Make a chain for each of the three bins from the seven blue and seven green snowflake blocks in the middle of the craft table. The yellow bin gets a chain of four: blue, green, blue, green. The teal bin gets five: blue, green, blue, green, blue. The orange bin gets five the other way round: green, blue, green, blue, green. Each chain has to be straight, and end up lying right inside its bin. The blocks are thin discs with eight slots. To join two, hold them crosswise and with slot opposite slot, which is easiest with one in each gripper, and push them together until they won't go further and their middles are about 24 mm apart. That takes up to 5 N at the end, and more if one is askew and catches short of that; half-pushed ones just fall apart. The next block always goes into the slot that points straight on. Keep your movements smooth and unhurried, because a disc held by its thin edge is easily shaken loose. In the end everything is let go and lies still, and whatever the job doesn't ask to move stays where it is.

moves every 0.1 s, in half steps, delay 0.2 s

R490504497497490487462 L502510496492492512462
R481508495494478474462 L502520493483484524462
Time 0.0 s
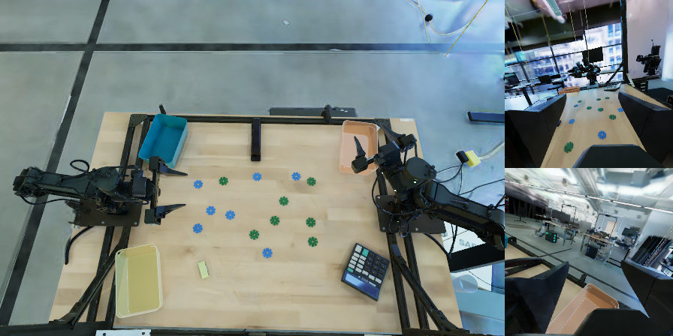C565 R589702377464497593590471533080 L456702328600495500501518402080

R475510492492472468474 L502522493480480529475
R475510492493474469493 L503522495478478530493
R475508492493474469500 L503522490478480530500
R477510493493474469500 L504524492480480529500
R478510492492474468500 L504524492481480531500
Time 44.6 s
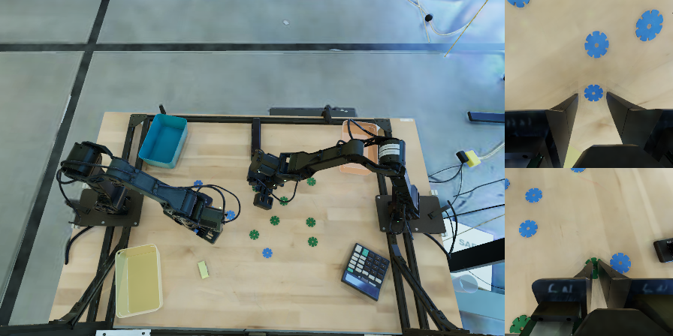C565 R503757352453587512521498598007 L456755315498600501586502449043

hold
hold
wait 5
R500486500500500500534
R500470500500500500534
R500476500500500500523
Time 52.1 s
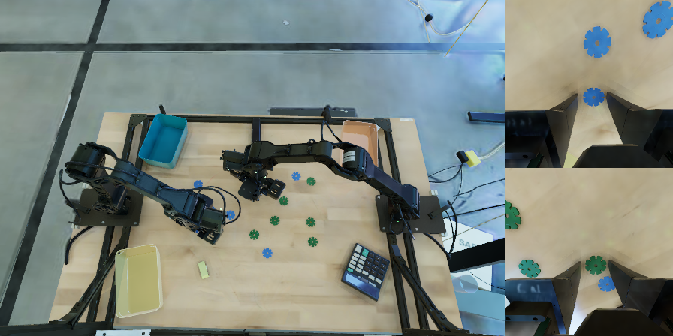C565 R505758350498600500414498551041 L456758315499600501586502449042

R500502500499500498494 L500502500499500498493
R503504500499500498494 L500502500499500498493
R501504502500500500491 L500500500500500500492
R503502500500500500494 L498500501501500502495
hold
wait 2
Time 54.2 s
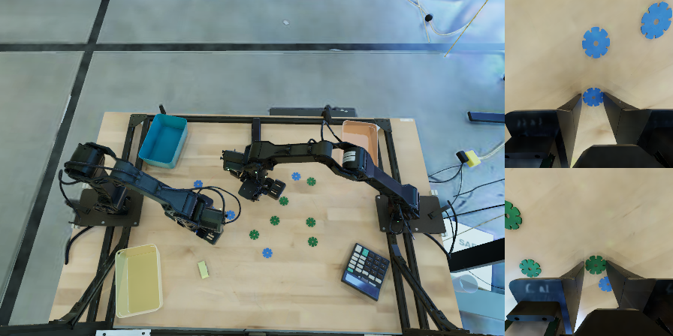C565 R505758350498600499414499551032 L456758315500600500586500449031

R492478493498504514500 L508476504502504486500
R486466486497510531500 L519466505503510469500
R473444473496512539500 L532448511504512461500
R468426464496512539500 L542432515504512461500
R464416462496512539500 L547422517504512461500
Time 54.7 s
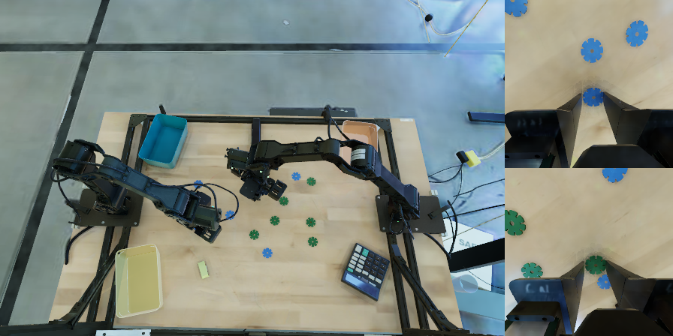C565 R503753348483598499418486556032 L459752316515599502582489444031

R463420463494514538500 L545422515504514461500
R460418466494512538500 L547420514504514461500
R458418467494512538500 L546422512503514462500
R456416471496512539500 L547422511503512462500
R457416475496512539500 L547420508504512461500
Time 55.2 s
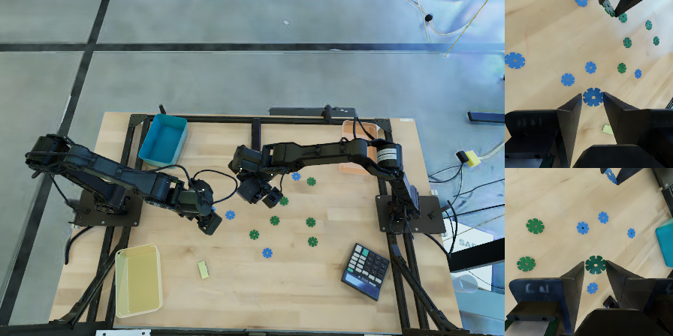C565 R493733339452588499433464565032 L471733320546589502568466435031

R458422480496512539500 L543424506504512461500
R459428487496512539500 L541430506504512461500
R469446494496508524500 L530448502503508478500
R481462495499504508500 L520464499501504492500
R491476495 L510480503
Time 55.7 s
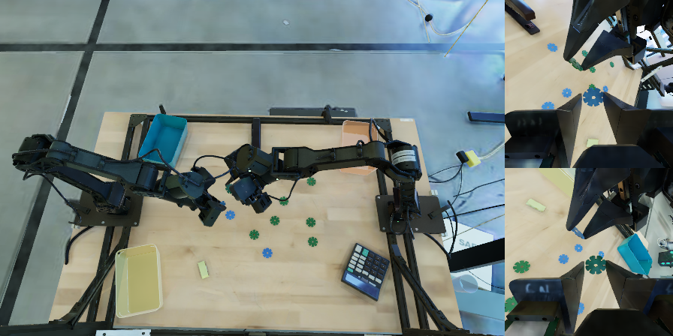C565 R482716335428569502453449572032 L481717322570571499548451427031

R495488491 L504492505
R499496493 L502498509
R499496496 L501496504
R501494494 L500496503
R501494494 L501498504
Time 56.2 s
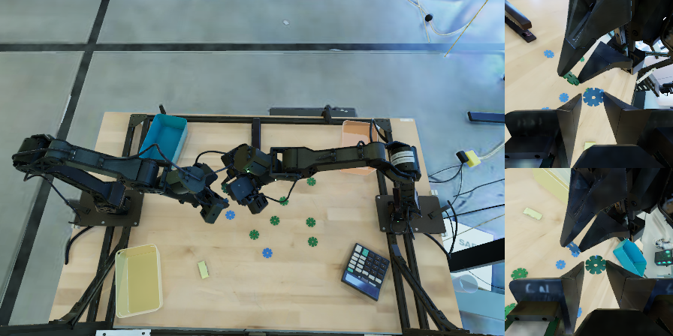C565 R481714333429570502453449572032 L482715323570571499548451428031

R501494494 L501496504
R500494497 L501496502
R500494500 L502496499
R502494499 L502496499
R500494500
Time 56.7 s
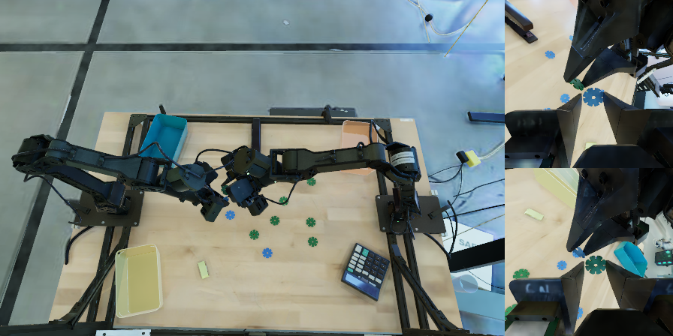C565 R481715332429570502453449572032 L482715324570571498548451428031

R500496500 L502496499
hold
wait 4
L497498502
L497496505
L499496508
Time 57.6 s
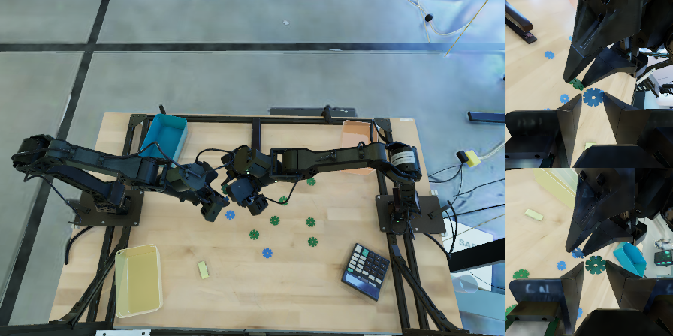C565 R481714332428570502453449572032 L482714324571571498548450428031

L500500510
L501498507
L499500506
L499500506
L501500504
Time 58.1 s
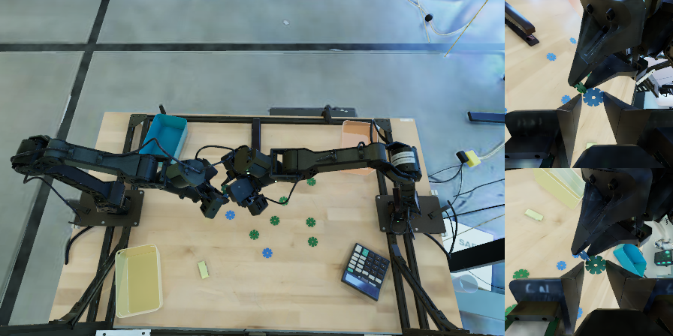C565 R481714332428570502453449572032 L482714326571571498548450428031

L499500506
L501500507
L500502510
L501500507
L499502508
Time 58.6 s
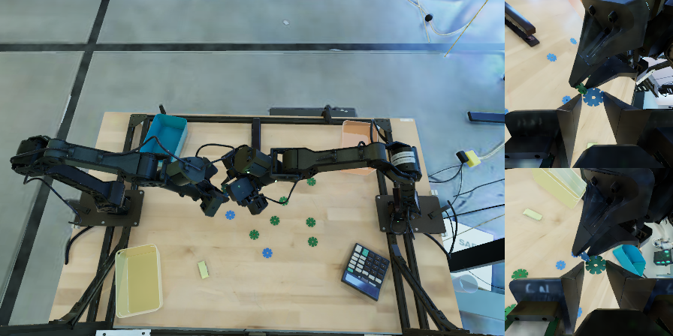C565 R481714333428570503453449572032 L482714327571571497548450428031

L500500510
L499502508
L500500510
L502500512
L500500510
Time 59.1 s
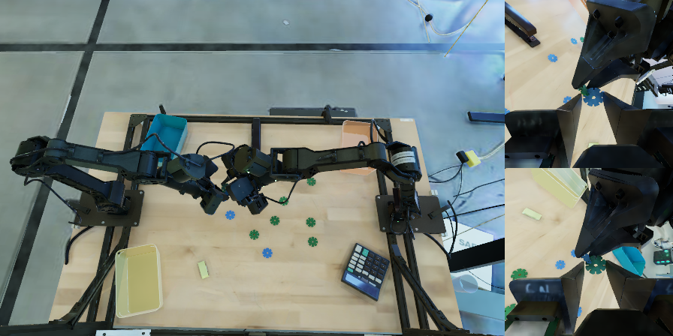C565 R481714333428570503454449572032 L482714328570571497547450428031

L499500506
L501500504
L501500504
L501500504
L501500504
L501500504
L501500504
L501500504
R501500504500498500514 L501500504
R500500510500498500511 L499500506
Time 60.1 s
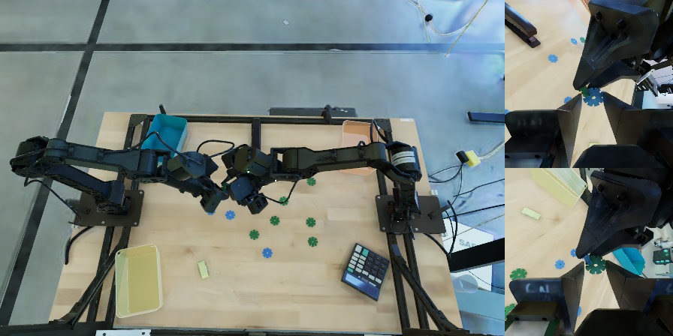C565 R481714334428570504454449572032 L482714329570571496547449428031

R505496509500500500506 L499502506
R509492508
R525476506
R538464503
R551452503
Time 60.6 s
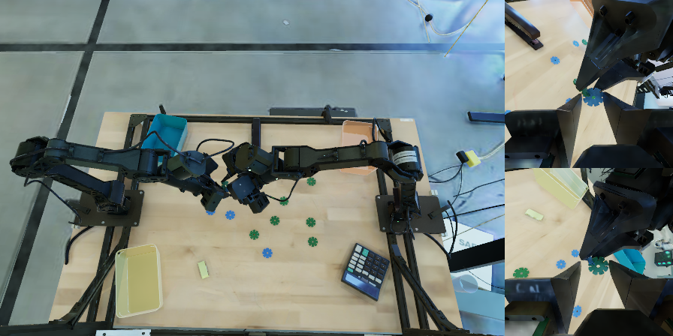C565 R483712333428570502453449572042 L482714330571571498548450428031

R557448503
R537468504
R512490506
R501502504
R501500504
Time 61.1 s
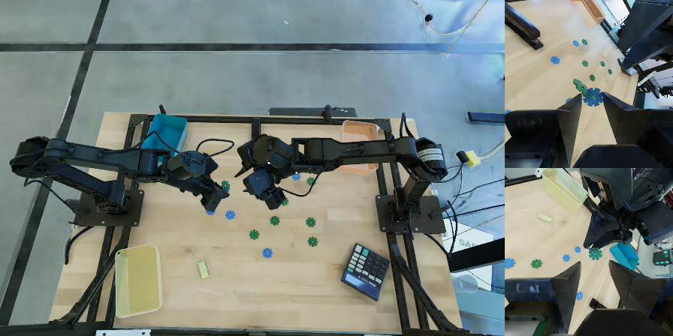C565 R492702333428569502453449572042 L482714330571571498548450428031

R501498507
R501500507
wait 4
L500498500533530499500
L500498500566562499500
L500500500583578498500
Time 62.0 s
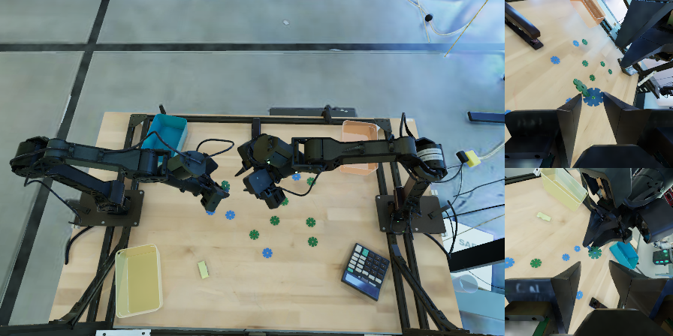C565 R492702334428570502453449572042 L482714330570571498544454423031

L502500499582578496500
L500500500580576498500
L500500500581576499500
L500498500581576499500
L500498500580578498500
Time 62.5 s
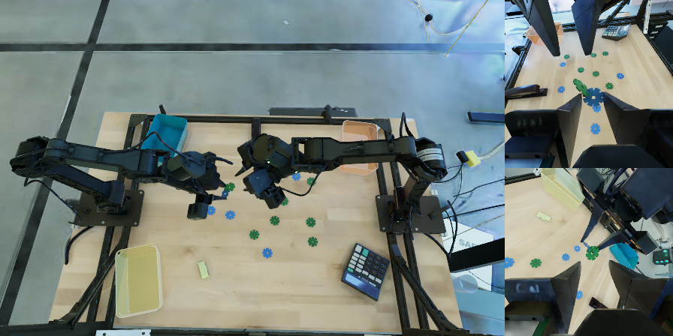C565 R492702334428570502453449572042 L482714330570571498477521405031

L501500502582578496500
L500500500582578496500
L500500500580576498500
L502498499580576498500
L500498500583576498500
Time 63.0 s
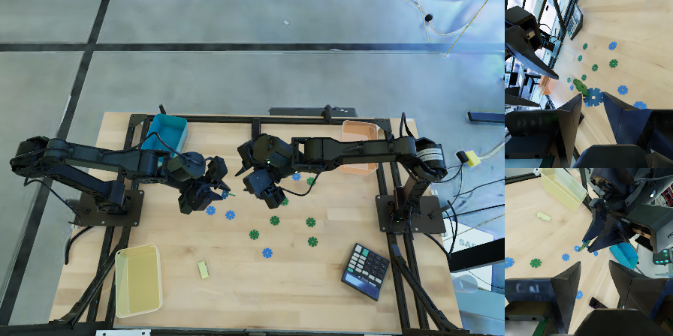C565 R492702334428570502453449572042 L482714329570571498431567473031

L500500500583578498500
L500500500582578496500
L500500500580576498500
L500500500548546500500
L500498500516516500500
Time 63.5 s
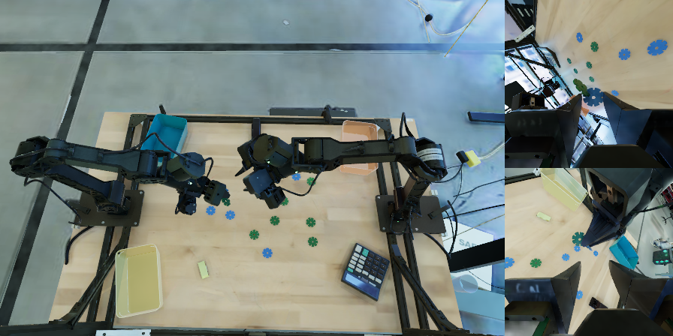C565 R492702334428570502453449572042 L482714329571571499447554565031

hold
hold
hold
hold
hold
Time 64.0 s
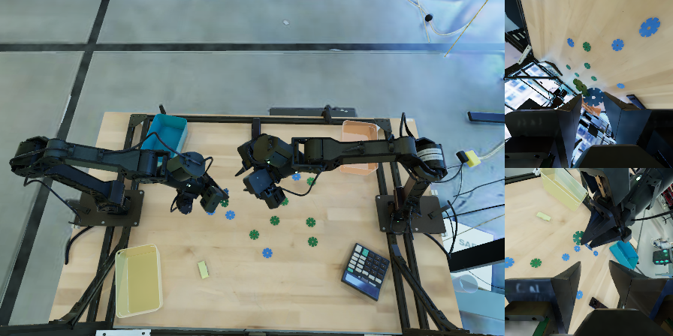C565 R492702334428570502453449572042 L482714330570571499451549572031

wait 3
R504530492500496490500
R522600477503490465500
R553678458508480433500
R592720445510472410500
R618706449509470408500
R618658462509472421500
R584596477504482448500
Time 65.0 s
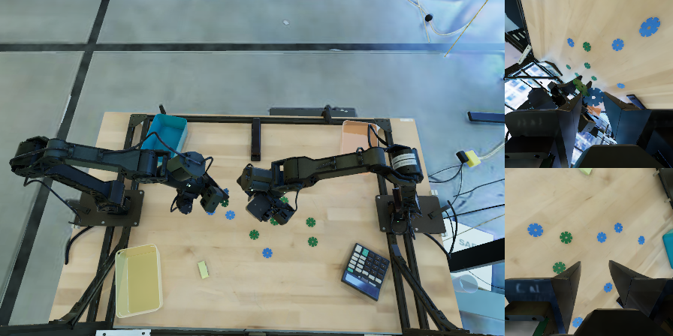C565 R510742324476597498421482559042 L482714330570571499451549572031

R537538491503492478500
R507508499
hold
hold
hold
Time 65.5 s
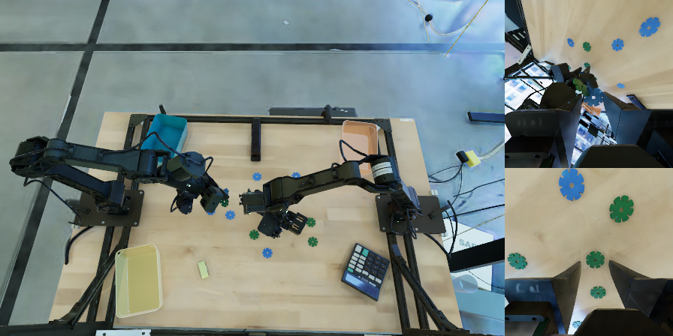C565 R520754321499600499414499552042 L482714330570571499451549572031

hold
R499502498
R499508498
R499514498
R500514500
R500512500
R502508499
R502512499
R500512500
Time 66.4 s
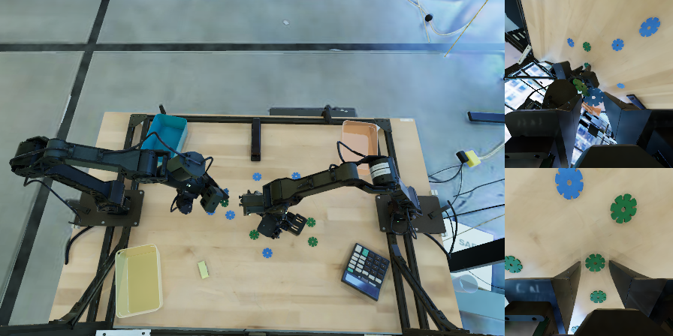C565 R520756321499600499414499552042 L482714330570571499451549572031

R500512500
R500510500
R501508502
R500506500
R503504500500498500489
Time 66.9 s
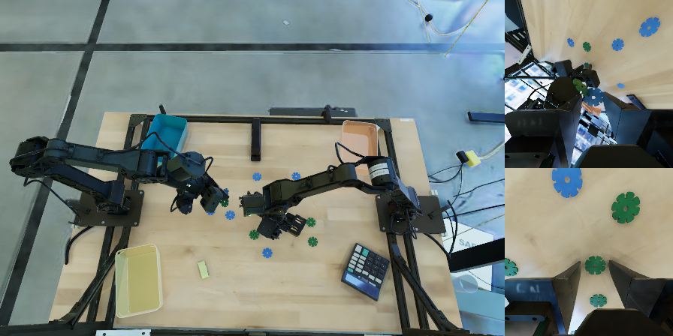C565 R520758321498600500414499552042 L482714330570571499451549572031

R502504499500498500489
R502504499499500498493
R501504502
hold
R501504502
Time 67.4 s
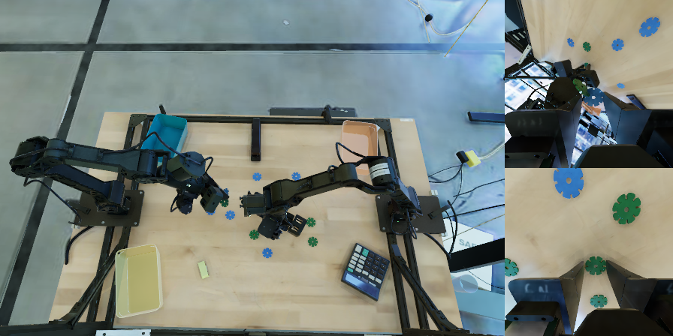C565 R520758320498600499414499551032 L482714330570571499451549572031

R501504502502500499493
R501504502502500499493
R500504500500500500494
R500502500500500500505
R503504500
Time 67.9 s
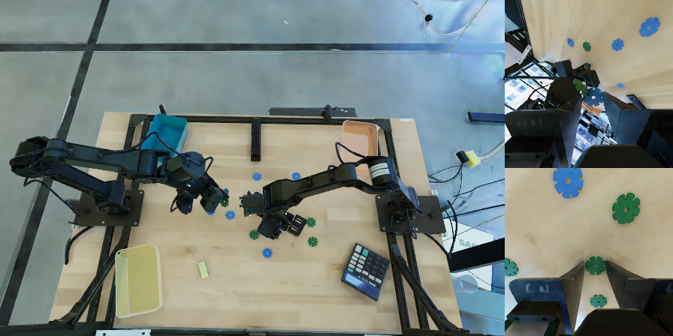C565 R520758320498600499414499551032 L482714330570571499451549572031

R501504502
R503504500
hold
hold
R500500500
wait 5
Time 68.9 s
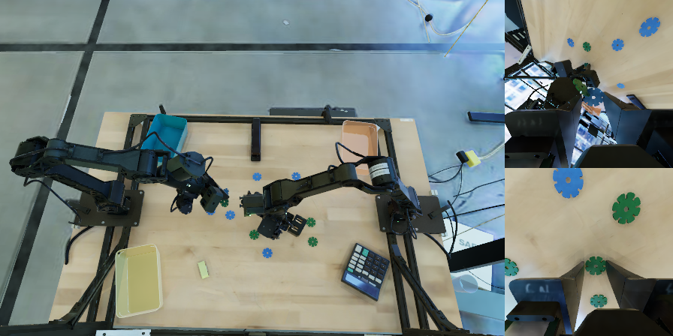C565 R520758320498600499414499552032 L482714330570571499451549572031

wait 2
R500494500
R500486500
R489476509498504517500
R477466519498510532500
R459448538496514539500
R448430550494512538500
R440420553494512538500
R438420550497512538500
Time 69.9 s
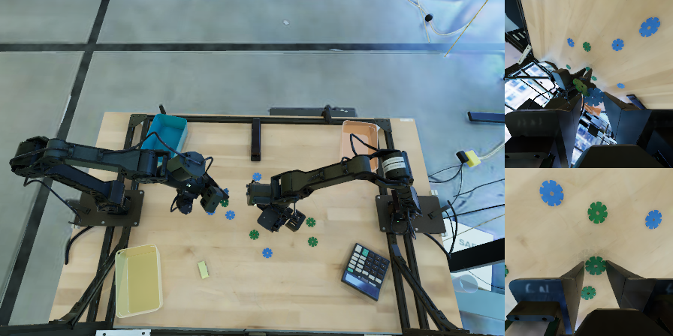C565 R513748327475597498421481559032 L482714330570571499451549572031

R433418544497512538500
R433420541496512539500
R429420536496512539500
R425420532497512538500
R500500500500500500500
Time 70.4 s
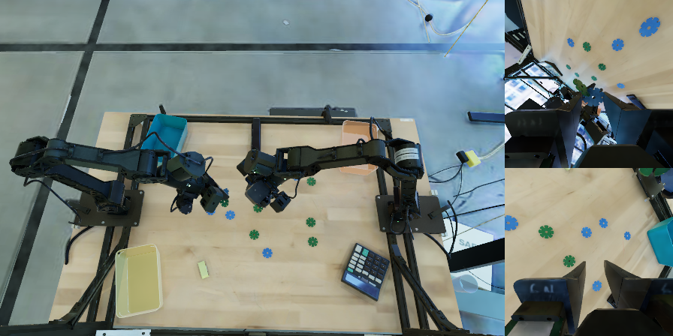C565 R496729339445584500438459567027 L482714330570571499451549572031

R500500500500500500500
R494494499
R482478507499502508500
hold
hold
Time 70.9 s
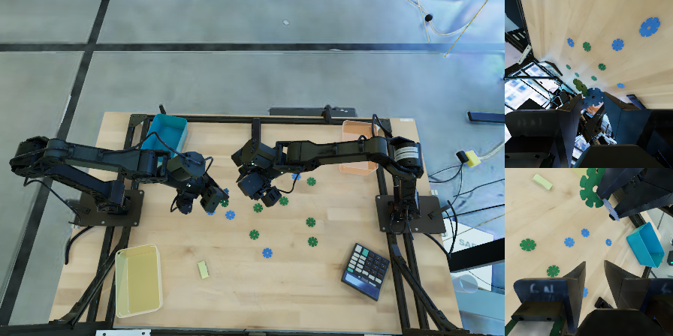C565 R492724340440580501442456569027 L482714330570571499451549572031

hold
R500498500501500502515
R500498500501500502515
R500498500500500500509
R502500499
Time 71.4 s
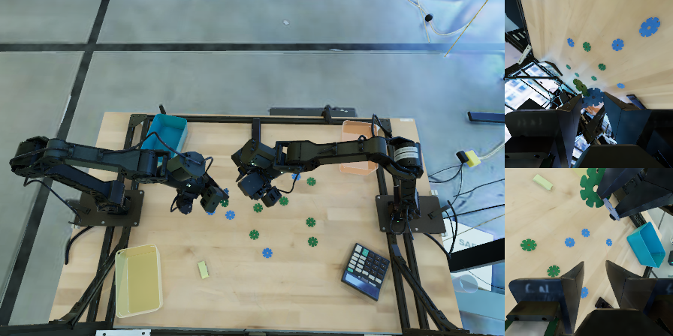C565 R492725340440580500442456569040 L482714330570571499451549572031

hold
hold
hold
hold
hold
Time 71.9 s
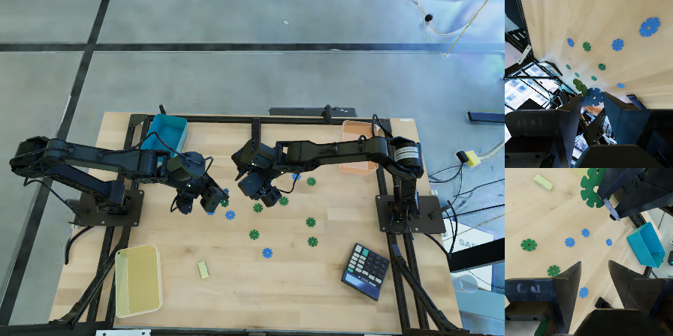C565 R492725340440580500442456569041 L482714330570571499451549572031

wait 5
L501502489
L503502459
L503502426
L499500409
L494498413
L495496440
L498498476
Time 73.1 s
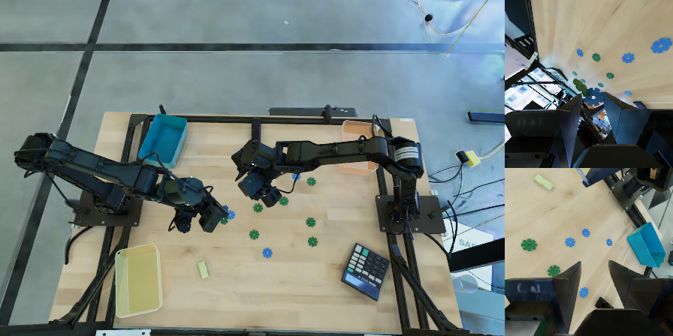C565 R492725340440580500442456569041 L482714312570571499452549573031

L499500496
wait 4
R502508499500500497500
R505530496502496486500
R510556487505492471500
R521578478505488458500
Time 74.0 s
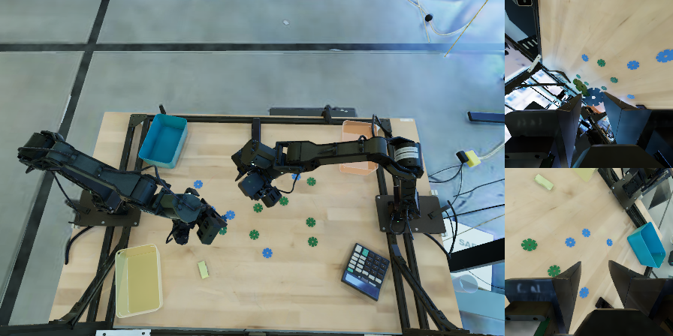C565 R492727340442582500440458568041 L481714310570571499452549573031

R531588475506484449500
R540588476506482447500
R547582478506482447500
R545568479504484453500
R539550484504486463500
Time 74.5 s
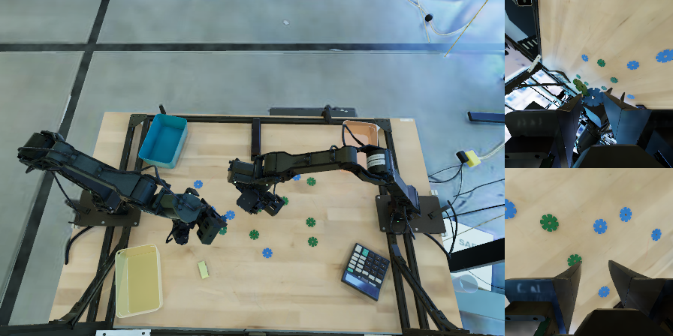C565 R501747334481598499419485557041 L481714310570571499451549573031

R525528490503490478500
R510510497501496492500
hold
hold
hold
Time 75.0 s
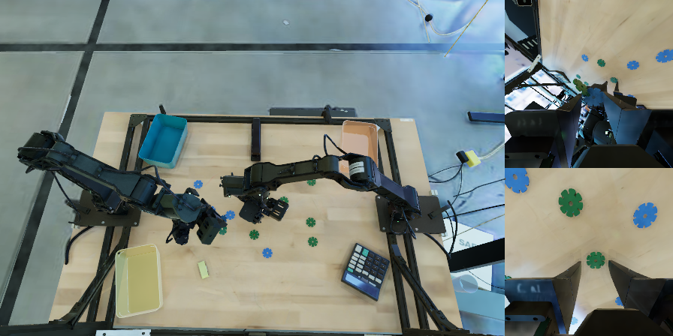C565 R506754332498600500414498551041 L481714310570571499451549573031

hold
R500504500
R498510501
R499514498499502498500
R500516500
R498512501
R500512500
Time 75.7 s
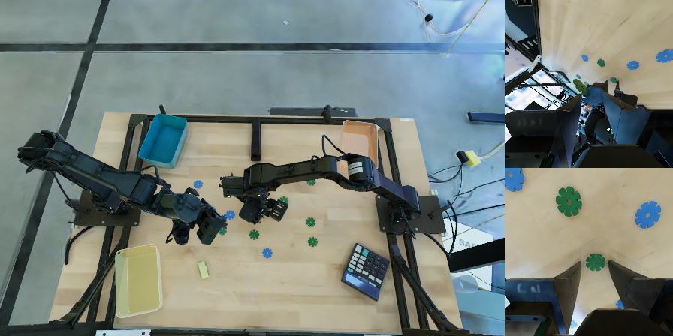C565 R506756332499600499414499551041 L481714310570571499451549573031

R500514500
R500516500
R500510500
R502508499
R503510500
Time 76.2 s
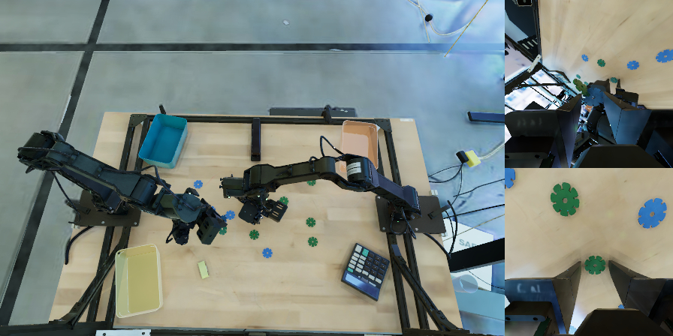C565 R506758332498600499414499552041 L481714310570571499451549573031

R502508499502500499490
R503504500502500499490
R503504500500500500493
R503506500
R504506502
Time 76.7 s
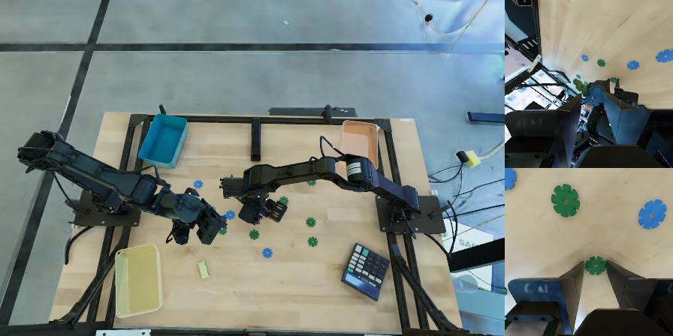C565 R506758332498600499414499552033 L481714310570571499452549573031

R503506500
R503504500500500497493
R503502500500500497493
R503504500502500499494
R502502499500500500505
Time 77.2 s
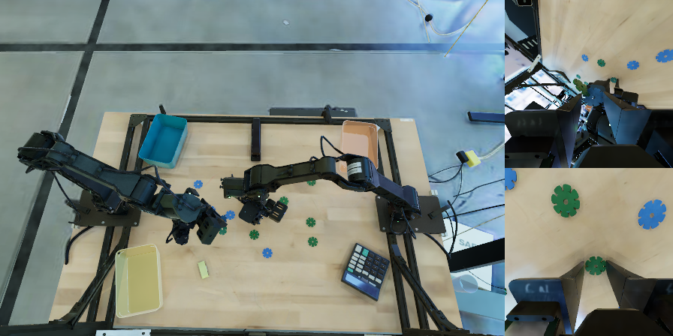C565 R506758332498600499414499552032 L481714310570571499452549573031

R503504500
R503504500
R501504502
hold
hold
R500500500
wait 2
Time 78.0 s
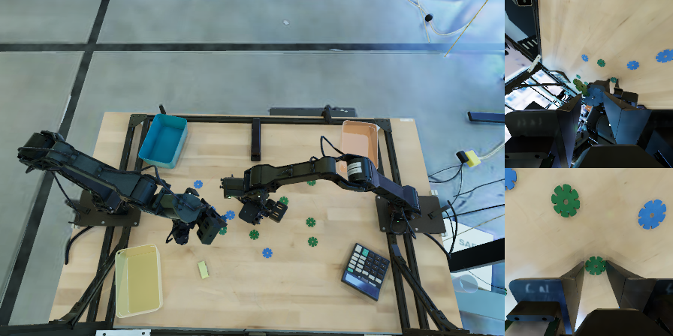C565 R506758332498600499414499552032 L481714310570571499451549573031

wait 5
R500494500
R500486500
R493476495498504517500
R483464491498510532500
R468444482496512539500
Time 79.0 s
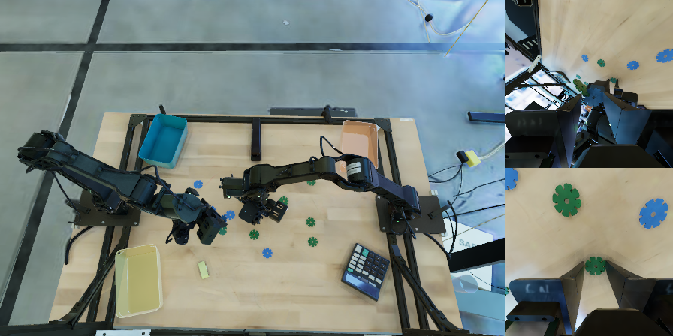C565 R507757332496600499415497552032 L481714310570571499452549573031

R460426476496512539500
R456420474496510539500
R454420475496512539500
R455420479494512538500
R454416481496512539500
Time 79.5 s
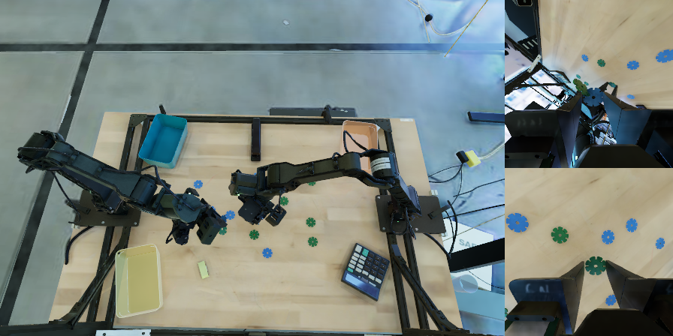C565 R496741326463593498426472561032 L481714310570571499452549573031

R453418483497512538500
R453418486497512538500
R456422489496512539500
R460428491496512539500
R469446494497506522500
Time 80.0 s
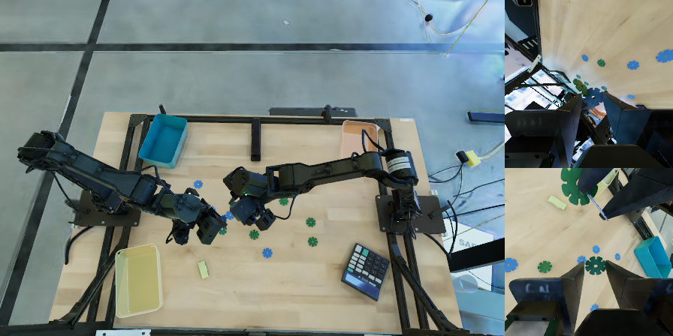C565 R485722322435576501445453569032 L481714310570571499452549573031

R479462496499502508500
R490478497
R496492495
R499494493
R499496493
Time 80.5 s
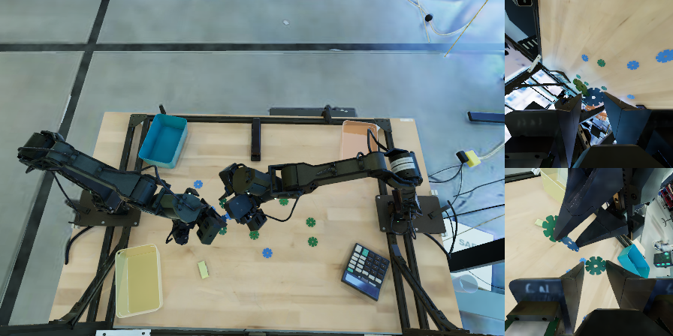C565 R480714321428569502453448571032 L481714310570571499452549573031

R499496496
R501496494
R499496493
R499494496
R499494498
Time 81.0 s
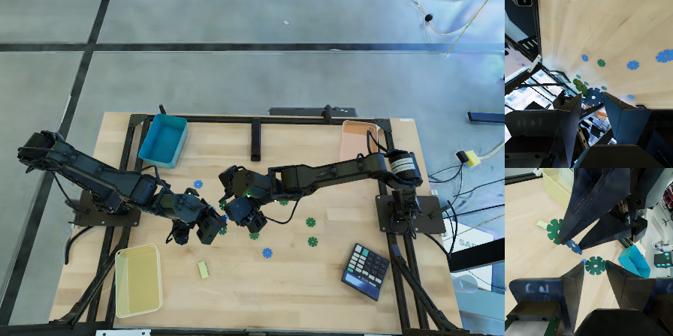C565 R480715320428569502453448571032 L481714310570571499452549573031

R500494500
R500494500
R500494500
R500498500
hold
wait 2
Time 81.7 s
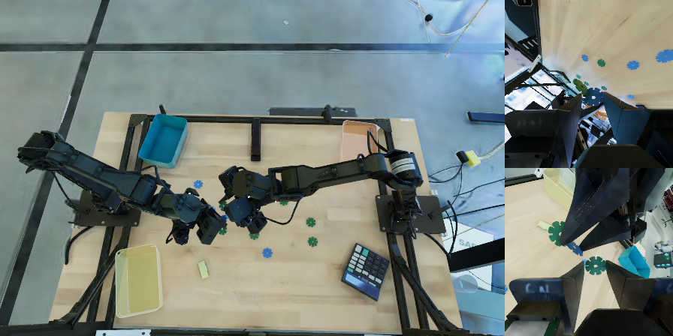C565 R480714320428569502453448571032 L481714310570571499452549573031

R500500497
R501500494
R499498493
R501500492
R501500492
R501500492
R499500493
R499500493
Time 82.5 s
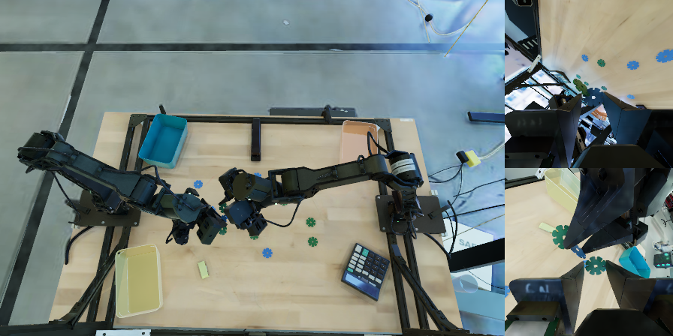C565 R480714318427569502453448571032 L481714310570571499452549573031

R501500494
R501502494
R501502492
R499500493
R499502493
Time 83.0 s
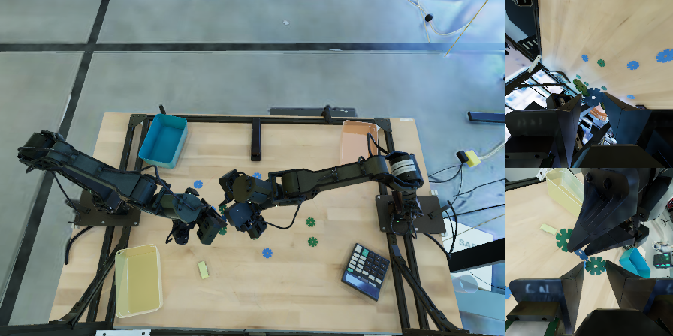C565 R480714316427569502453448571032 L481714310570571499452549573031

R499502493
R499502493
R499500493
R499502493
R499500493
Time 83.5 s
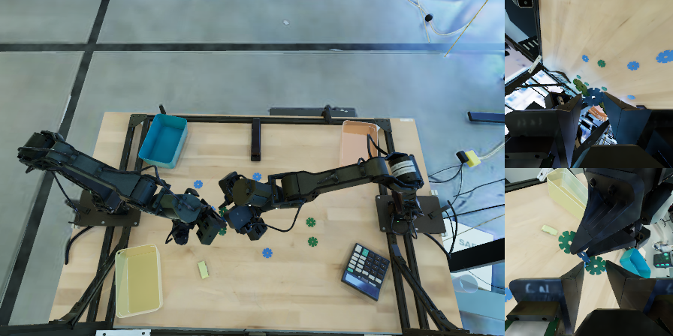C565 R480714315427569503453448571032 L481714309570571499452549573031

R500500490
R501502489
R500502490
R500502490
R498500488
